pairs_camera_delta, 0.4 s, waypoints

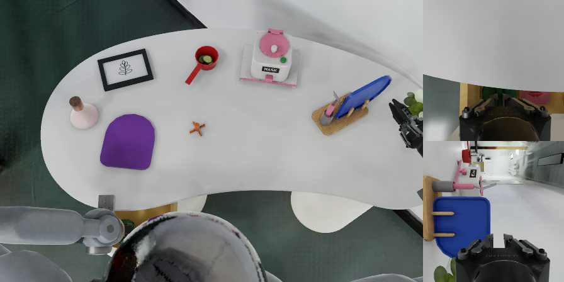R 463 -92 1092, -49 -81 33, 0 -38 -93, 19. L -270 271 1310, -1 20 98, 100 -1 1, 10. Camera 1143, 0 -39 -92

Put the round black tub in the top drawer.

R: position x=+0 y=+0 z=+0 rotation rx=-0.1 ry=+0.0 rz=+0.0 grip=+1 | L: position x=+0 y=-2 z=+2 rotation rx=-0.6 ry=+0.2 rz=+0.5 grip=+14
